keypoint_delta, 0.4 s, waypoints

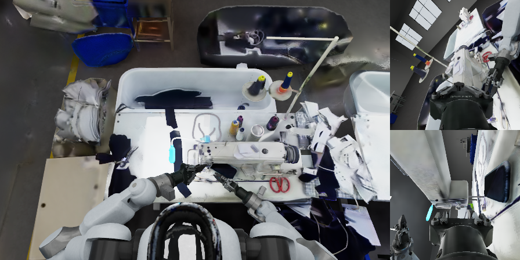R 89 1322 320, -81 -10 58, -9 100 4, 47. L 31 1113 310, 79 41 46, 5 70 -71, 0. Camera 1416, -1 92 39, 100 1 0

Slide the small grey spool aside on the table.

R563475456487551508562536551 L500500500500500500500500500
